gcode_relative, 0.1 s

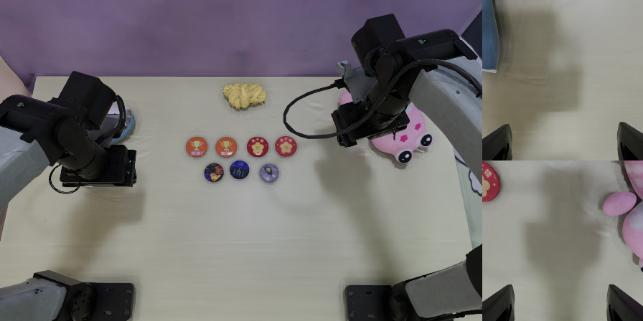R 308 -223 144, 0 1 -100, 31 -95 -1, 64. L 227 240 124, -1 0 -100, 0 -100 0, 73. Camera 63 -12 744, 30 1 -95, 1 -100 -1

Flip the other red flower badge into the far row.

T1 G91 G1 X-0.3 Y-2.1 Z0.7 A0.0 B0.0 C0.0 S65.1
T2 G91 G1 X0.0 Y0.0 Z0.0 A0.0 B0.0 C0.0 S73.6
